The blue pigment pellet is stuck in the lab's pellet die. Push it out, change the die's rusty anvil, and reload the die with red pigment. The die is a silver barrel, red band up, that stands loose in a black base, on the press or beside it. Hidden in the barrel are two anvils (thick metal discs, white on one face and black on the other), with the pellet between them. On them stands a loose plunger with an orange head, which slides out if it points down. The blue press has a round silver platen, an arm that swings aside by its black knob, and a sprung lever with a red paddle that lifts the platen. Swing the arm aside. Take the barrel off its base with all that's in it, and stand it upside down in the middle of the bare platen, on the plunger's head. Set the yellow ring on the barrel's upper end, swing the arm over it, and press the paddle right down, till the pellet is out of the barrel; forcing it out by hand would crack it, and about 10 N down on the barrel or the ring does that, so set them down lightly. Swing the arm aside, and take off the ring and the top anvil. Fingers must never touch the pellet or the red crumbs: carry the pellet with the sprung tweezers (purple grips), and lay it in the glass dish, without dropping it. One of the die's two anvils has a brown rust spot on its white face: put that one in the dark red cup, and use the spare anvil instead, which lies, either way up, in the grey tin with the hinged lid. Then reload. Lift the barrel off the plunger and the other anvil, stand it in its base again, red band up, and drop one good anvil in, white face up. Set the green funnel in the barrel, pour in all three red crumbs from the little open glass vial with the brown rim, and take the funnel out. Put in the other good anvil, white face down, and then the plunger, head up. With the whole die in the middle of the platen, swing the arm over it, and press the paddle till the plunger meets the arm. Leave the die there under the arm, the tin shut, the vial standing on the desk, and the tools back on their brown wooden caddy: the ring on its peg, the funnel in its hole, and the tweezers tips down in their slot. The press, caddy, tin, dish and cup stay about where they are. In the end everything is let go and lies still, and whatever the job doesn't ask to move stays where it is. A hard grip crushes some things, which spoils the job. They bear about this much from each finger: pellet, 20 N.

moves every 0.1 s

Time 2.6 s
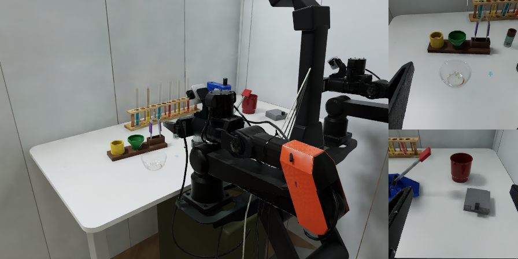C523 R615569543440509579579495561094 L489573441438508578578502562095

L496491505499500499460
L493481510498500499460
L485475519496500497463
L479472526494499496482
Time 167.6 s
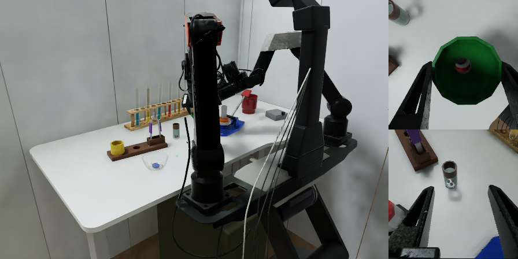C523 R501592532410543494493500600051 L504592503509581558598501483060

L501512504499500500490
L500511501
L499511500
L499510500
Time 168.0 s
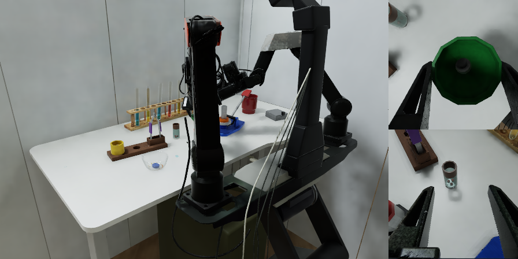C523 R501592532410543494493500600051 L505595504509581558598501483060

L499510499
L500509499
L500506499
L500503500
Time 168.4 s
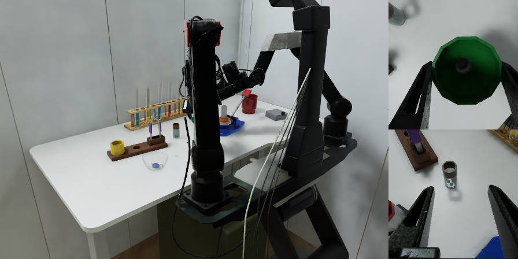C523 R501592532410543494493500600051 L505597504509581558598501483060

hold
hold
R492507496 L500501500500500500519
R483514492 L500501500499500500519
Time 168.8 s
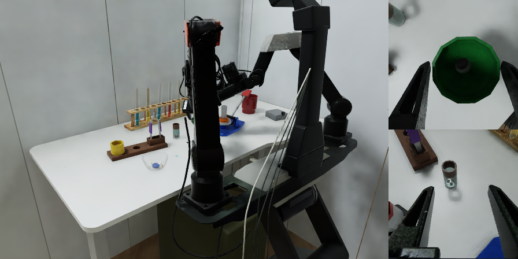C523 R500593532410543494493499600051 L505597504509581558598501483070

R476523490 L499501500499500500512
R473526487
R478522490
R481520490 L500492499
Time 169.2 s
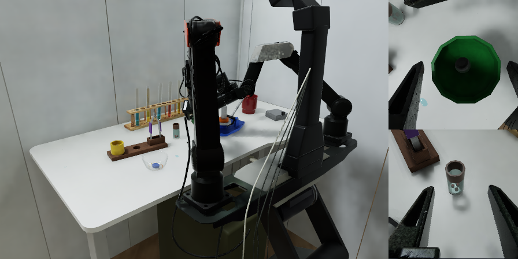C523 R492602529410544494493499600051 L505598504509582557598501483077

R480518491 L499484498501500501500
R486510493 L491474497
R495505496 L483469495
R499499499 L471473495
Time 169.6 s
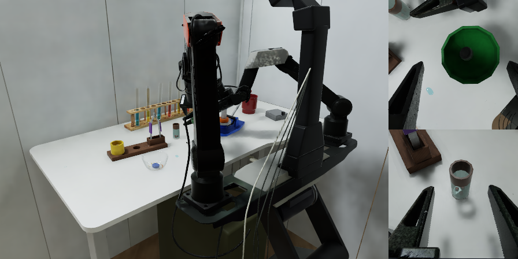C523 R488608527410544493492499600051 L502592501509583555598501482077

R498496500 L463480495
R498496500 L465487496
R498496500 L466492496
R499497499 L468495496
